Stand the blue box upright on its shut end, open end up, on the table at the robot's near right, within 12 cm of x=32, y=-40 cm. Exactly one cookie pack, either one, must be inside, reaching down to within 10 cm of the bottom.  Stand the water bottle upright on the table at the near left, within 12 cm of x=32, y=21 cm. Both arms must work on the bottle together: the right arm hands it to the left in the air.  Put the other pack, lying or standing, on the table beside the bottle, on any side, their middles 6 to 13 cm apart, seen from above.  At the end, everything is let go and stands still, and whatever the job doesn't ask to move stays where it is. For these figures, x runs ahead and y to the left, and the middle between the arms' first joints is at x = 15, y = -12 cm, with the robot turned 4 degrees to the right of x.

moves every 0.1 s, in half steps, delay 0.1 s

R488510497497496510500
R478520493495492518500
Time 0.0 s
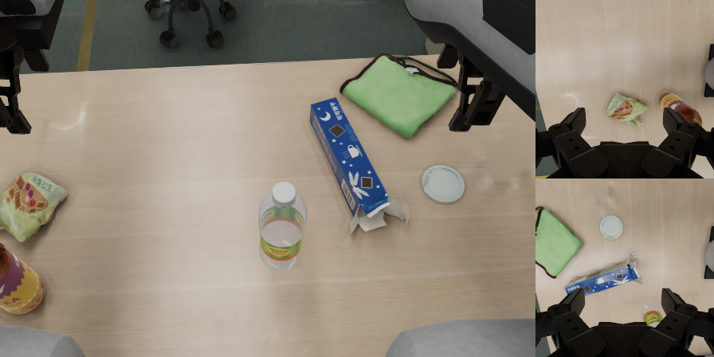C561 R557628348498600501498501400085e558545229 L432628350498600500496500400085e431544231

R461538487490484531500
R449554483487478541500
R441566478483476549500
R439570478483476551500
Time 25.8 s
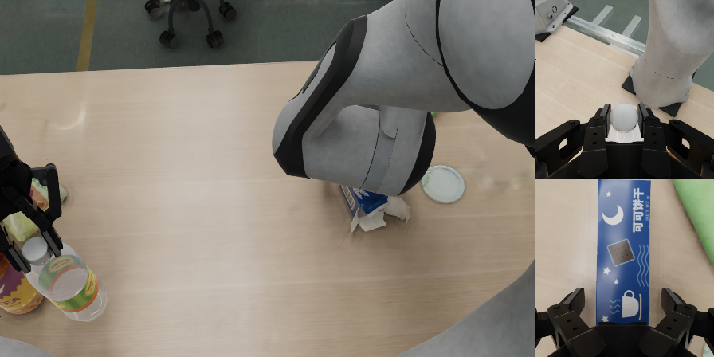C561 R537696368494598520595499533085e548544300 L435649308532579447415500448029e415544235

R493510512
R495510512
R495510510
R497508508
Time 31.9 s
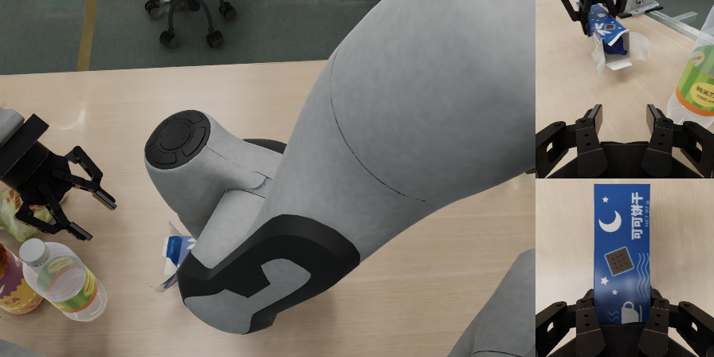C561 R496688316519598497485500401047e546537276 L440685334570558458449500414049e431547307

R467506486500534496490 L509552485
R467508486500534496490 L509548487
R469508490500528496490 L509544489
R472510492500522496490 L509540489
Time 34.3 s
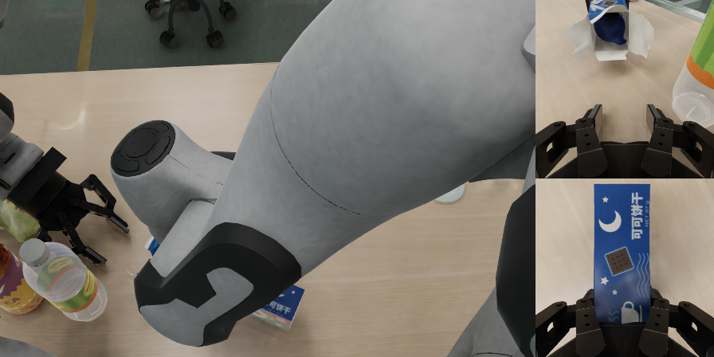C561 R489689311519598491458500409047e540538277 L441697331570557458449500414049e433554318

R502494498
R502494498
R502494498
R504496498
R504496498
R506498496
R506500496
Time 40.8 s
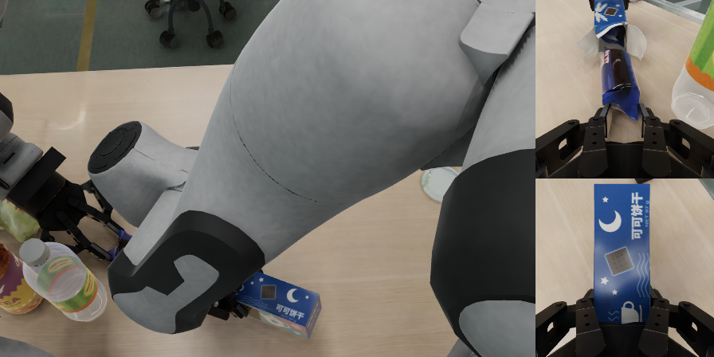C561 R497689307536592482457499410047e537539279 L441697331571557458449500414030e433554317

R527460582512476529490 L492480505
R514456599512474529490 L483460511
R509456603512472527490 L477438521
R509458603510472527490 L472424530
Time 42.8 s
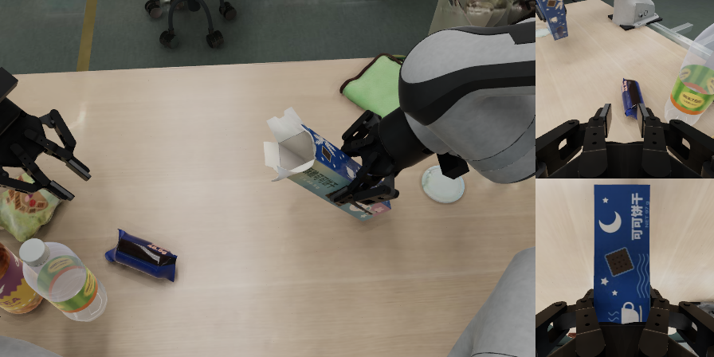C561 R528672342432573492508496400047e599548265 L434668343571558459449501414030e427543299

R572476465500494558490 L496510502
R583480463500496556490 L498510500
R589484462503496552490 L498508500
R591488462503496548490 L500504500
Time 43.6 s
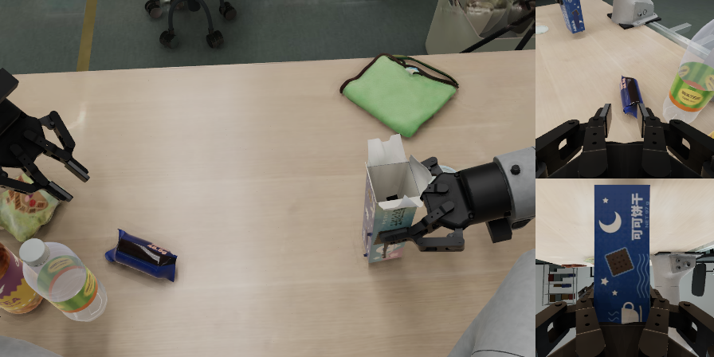C561 R542670327405531489511498401047e615561255 L433670343570557458449499414030e427543301

R561508492503494516490
R552514501503496508490
R546520507504496502490
R542522509
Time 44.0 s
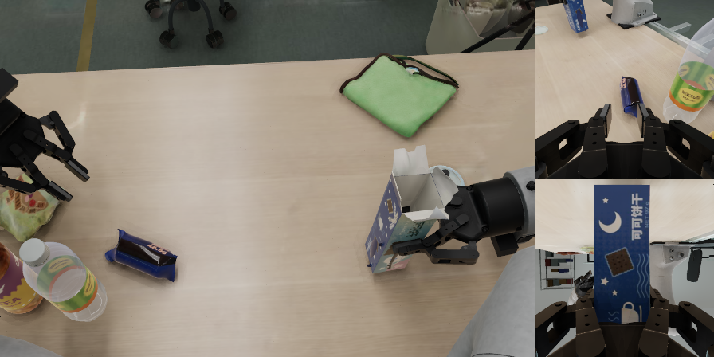C561 R545671324403521487512498401047e619566255 L433670343570557458449500414030e427543301

R540524509504496498490
R540526509504496498490
R542528509504496496490
R541526511504496496490
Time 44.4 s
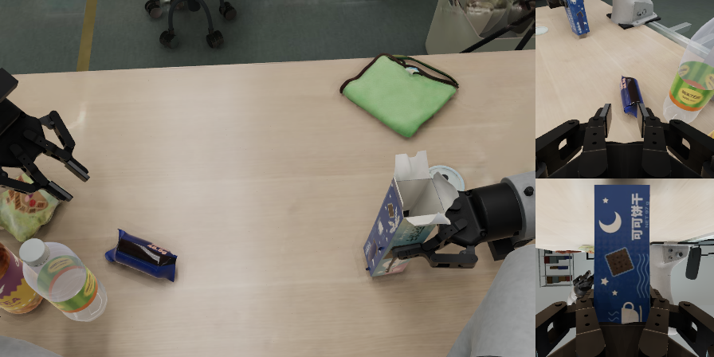C561 R545673323403518487513498401047e622569256 L433670343570557458449500414030e427543301

R541520513504498494490
R541516513504498494490
R541512513504498494490
R541512513505498492490
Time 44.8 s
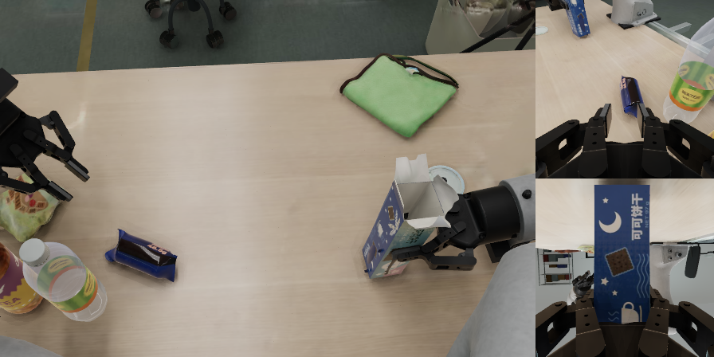C561 R545674323403518486514498401047e623570257 L433670343570557458449500414030e427543301

R539512513505498492490
R539512511505498492490
R535508510504498494490
R524504506
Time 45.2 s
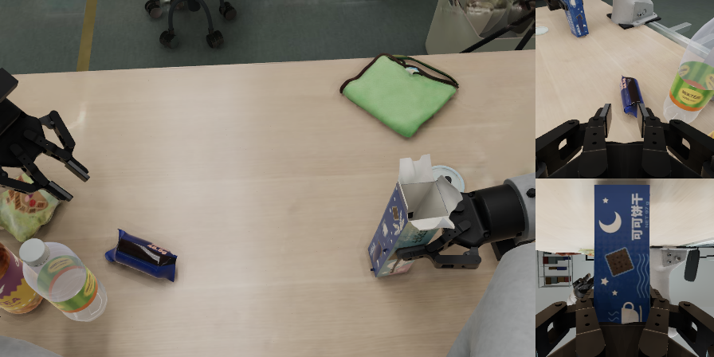C561 R549676325403521486514499401047e623571257 L433670343570557458449500414030e427543301

R512500503
hold
R496498498
R496498498
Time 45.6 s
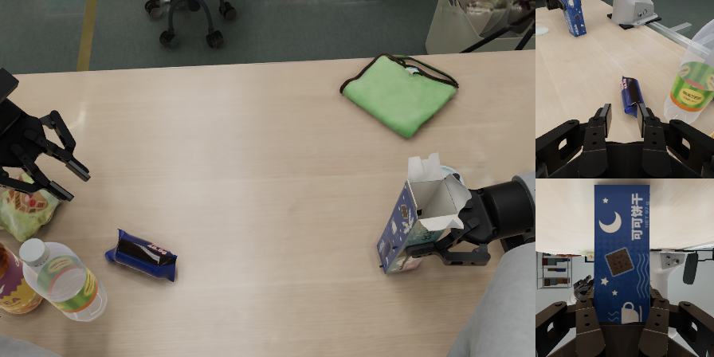C561 R551676325403521486515500401047e623571257 L433670343571557458449500414030e427543301

R496500498
hold
hold
hold
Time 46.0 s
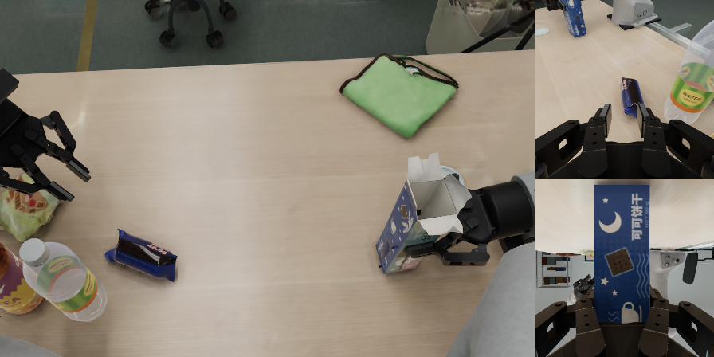C561 R551676325403521486515500401047e624571257 L433670343571557458449500414030e427543300

hold
hold
hold
hold
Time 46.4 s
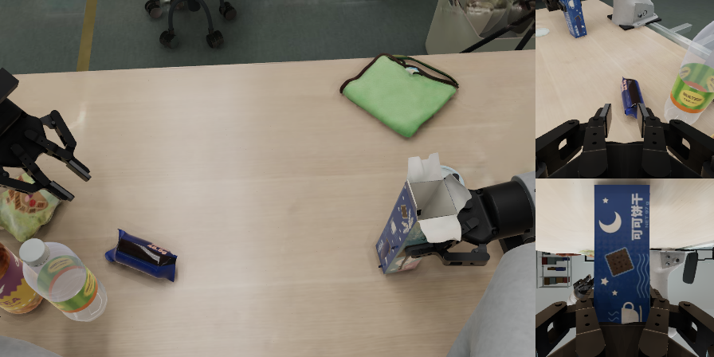C561 R551676325403521486515500401047e624571257 L433669343571557458449500414030e427543300

hold
hold
hold
hold
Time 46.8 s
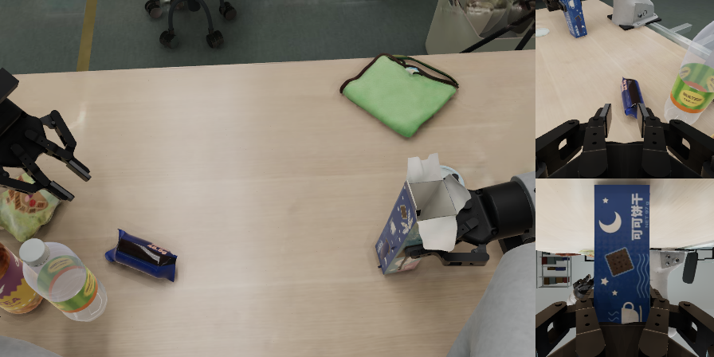C561 R550676325403521486515500401047e624571257 L433669343571557458449500414030e427543300

hold
hold
hold
R502500500498500500539 L498502502500500502540
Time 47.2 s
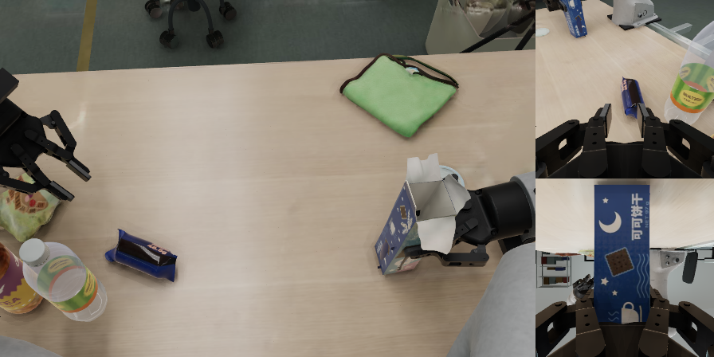C561 R550676325403520485515500401047e624571257 L433669343571557458449500414030e427543300

R502500500498500500539 L498502500500500502540
R502500500500500500539 L498500500498500500540
R502500500500500500531 L500500500498500500540
R502500500500500500518 L500500500498500500529
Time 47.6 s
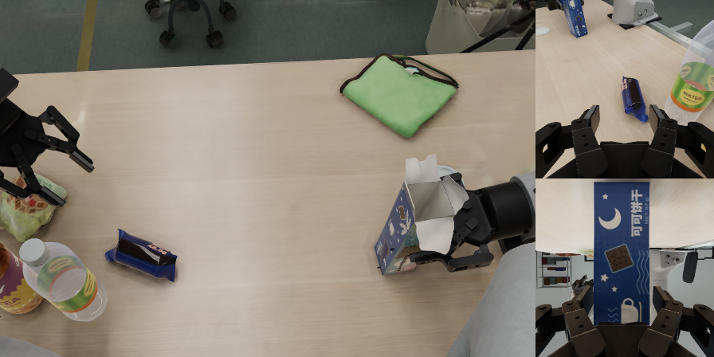C561 R550676325403520485515500401079e624571257 L433670343571557459449501414068e427543300

R502500500500500500506 L500500500498500500517
hold
hold
hold
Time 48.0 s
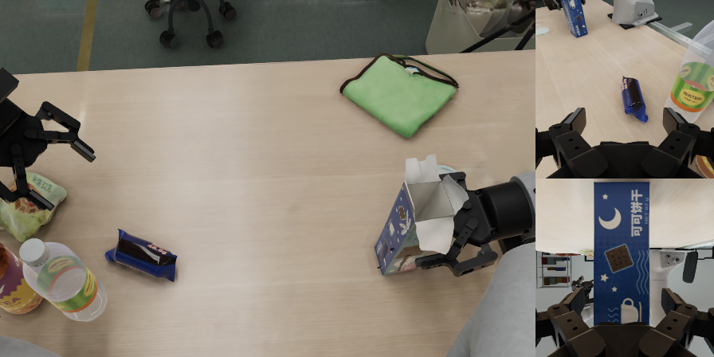C561 R550676325403521486515500401085e624571257 L433670343571557458449500414085e427543300

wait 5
R522496503
R542492507
R563486510
R577484511
R562486506
R556488504
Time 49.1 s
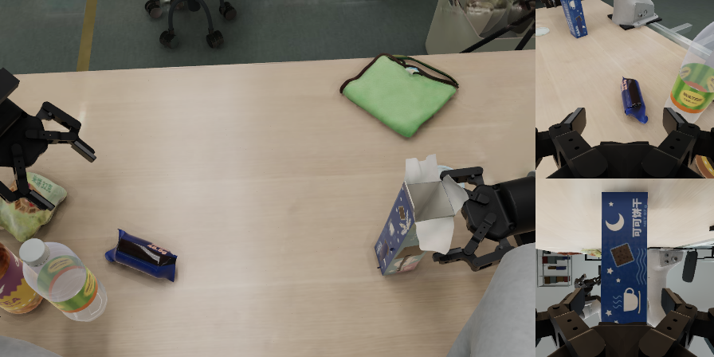C561 R558674327403520486514500401085e624571256 L434669343571557458449500414085e427543300

R548488501
R546488501
R538490500
R534490500
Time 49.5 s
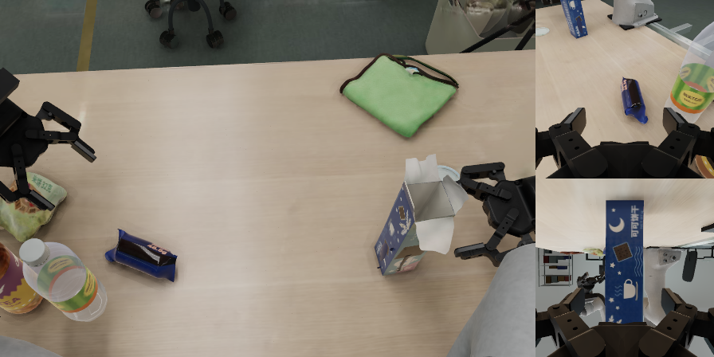C561 R564673327403520486514500401085e623571256 L434669343571557458449500414085e427543300

R530492500
R528492500e499500492
R526492500e499500492
R526490500
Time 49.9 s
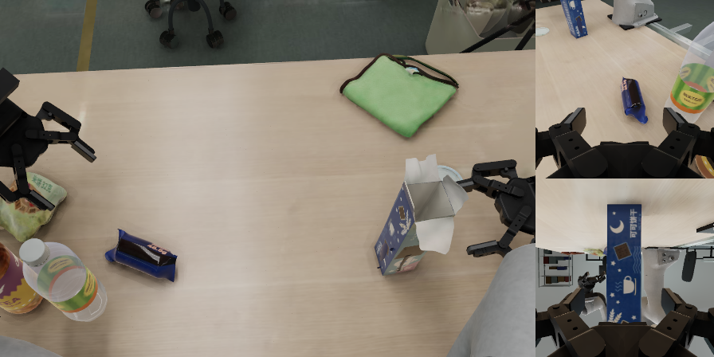C561 R568672328403520486514500401085e624571255 L434669343571557458449500414085e427543300

R524490502
R520490501
R514492501
R510494501
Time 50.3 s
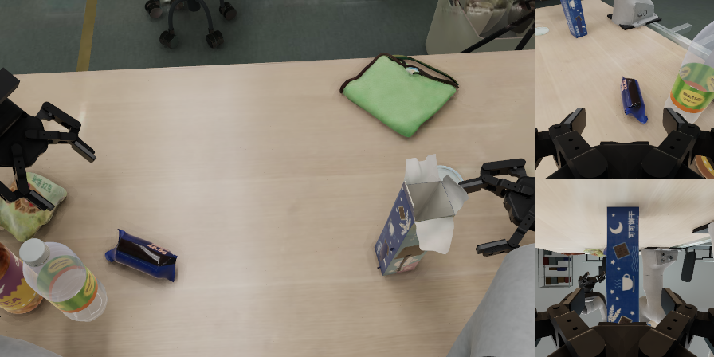C561 R571672328403521486514500401085e623571255 L433670343571557458449500414085e427543301

R506494500
R504494500
R504494500
R504494500
R504494500
R504496502
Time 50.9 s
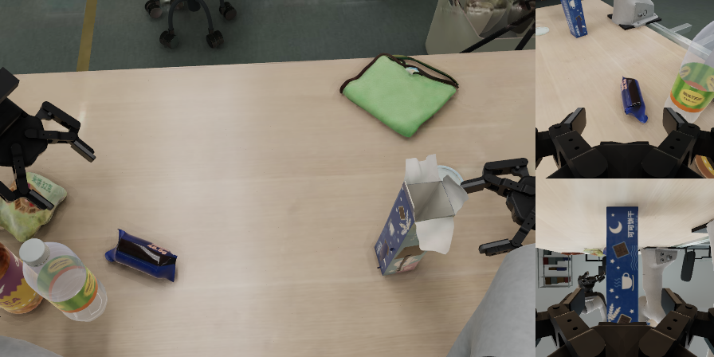C561 R572672328403521486515500401085e623571255 L433670343571557458449500414085e427543301

hold
hold
hold
hold
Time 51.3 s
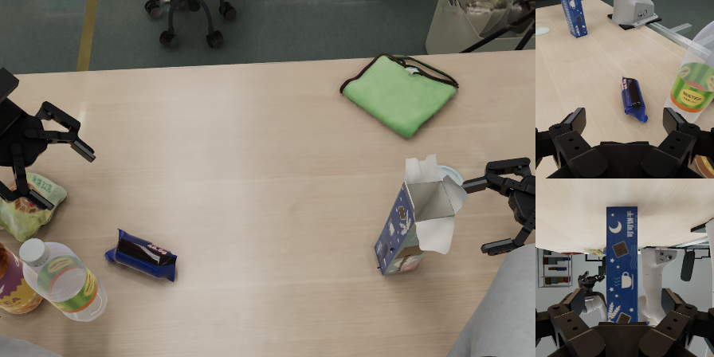C561 R572671328403521485515500401085e623571255 L433670343571557458449500414085e427543301

hold
hold
hold
hold
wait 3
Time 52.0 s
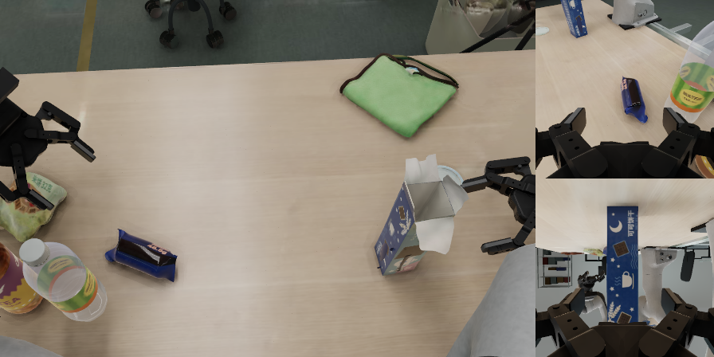C561 R572671328403521485515500401085e624572255 L433670343571557458449500414085e427543301

hold
hold
hold
hold
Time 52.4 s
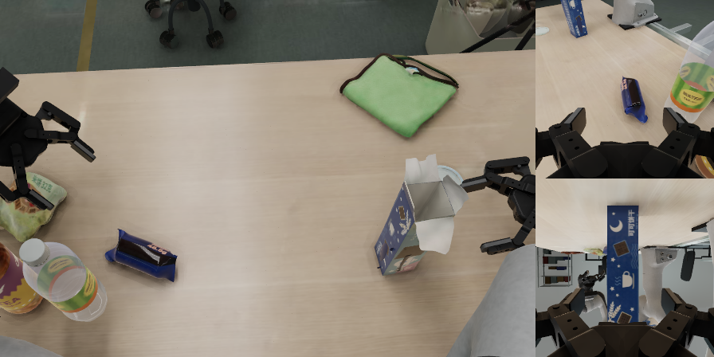C561 R572671328403520486515500401085e624572255 L433670343571557458449500414085e427543301

hold
hold
hold
hold
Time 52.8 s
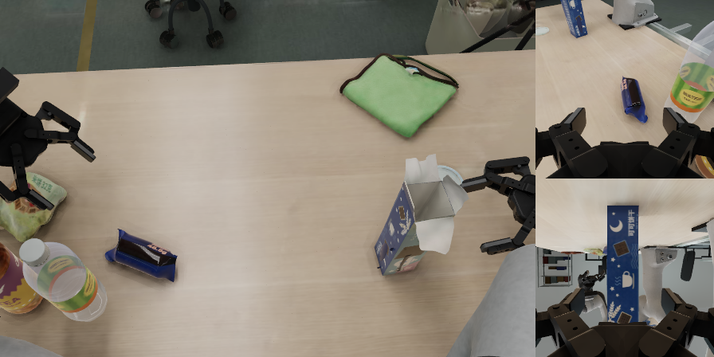C561 R572671328403520486515500401085e624572255 L433670343571557458449500414085e427543301

done
